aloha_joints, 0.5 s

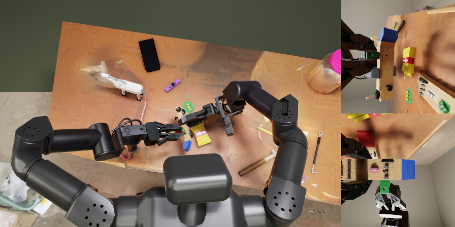R joints -74 -28 106 -54 63 -60 -47, 371 -8 123, -28 91 -32, 1 33 94, 46. L joints -94 59 -137 -123 -116 11 5, 322 5 174, 18 -89 -43, 96 25 -12, 19. Camera 13 58 1315, 32 -1 -95, -1 -100 1
[-1.649, 1.037, -2.392, -2.147, -2.016, 0.195, 0.080, 0.18, -1.292, -0.481, 1.855, -0.945, 1.093, -1.050, -0.827, 0.45]

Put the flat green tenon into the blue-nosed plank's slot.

[-1.640, 1.022, -2.392, -2.147, -2.027, 0.186, 0.048, 0.00, -1.289, -0.482, 1.854, -0.946, 1.095, -1.048, -0.833, 0.00]
